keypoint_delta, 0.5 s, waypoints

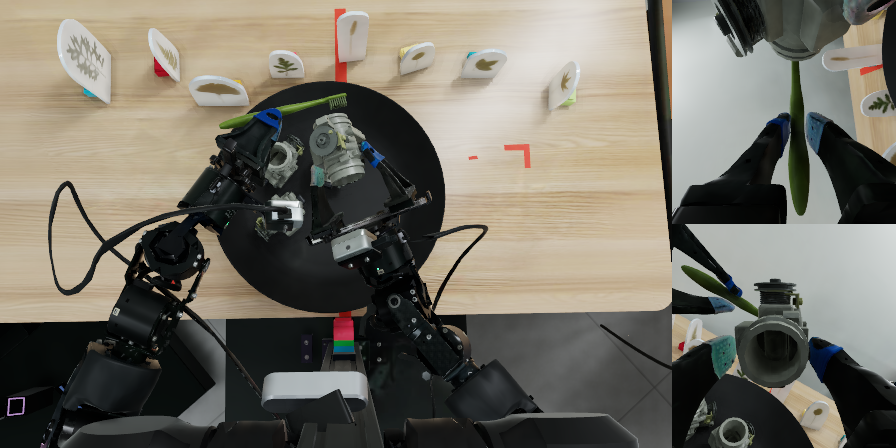R 0 600 151, -40 -26 88, 88 -39 28, 59. L -80 591 198, 53 15 83, -14 99 -9, 14. Camera 850, -1 99 12, 100 1 0

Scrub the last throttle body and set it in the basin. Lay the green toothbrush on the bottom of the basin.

R500500500536484511465516488 L506499482503488500500515498
